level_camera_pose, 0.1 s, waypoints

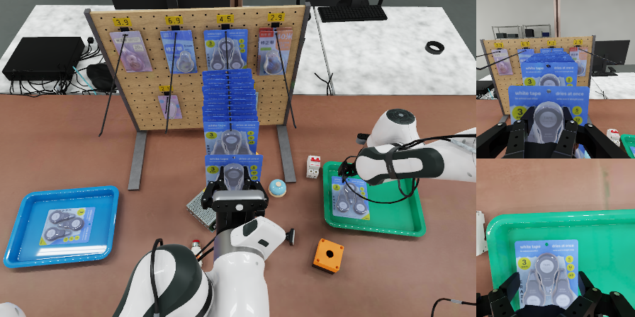R 418 948 522, 3 100 -1, 99 -3 -14, 89. L -9 592 349, -4 24 97, 100 4 3, 47. Camera 1010, 0 84 55, 100 0 0
R604737380503600499599497486089 L498648337496524597600504503047

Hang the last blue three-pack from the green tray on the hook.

R603736382500600500599500487088 L498642342495517598600501505008
